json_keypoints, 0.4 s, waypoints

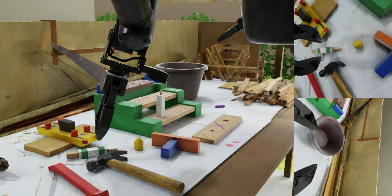R 379 -447 252, 76 30 -57, 36 -93 -1, 92. L 341 357 60, 19 23 -95, -74 67 1, 40. Camera -233 945 351, 56 -79 -23, -81 -58 0
{"right": {"points": [287.3, -482.9, 321.1, 358.7, -394.6, 252.8, 398.9, -499.5, 251.5]}, "left": {"points": [317.6, 329.8, 174.1, 318.3, 377.5, 59.9, 363.2, 337.1, 59.3]}}

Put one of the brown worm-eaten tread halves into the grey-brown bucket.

{"left": {"points": [385.6, 337.7, 236.4, 388.9, 373.6, 117.9, 417.3, 319.6, 118.1]}}
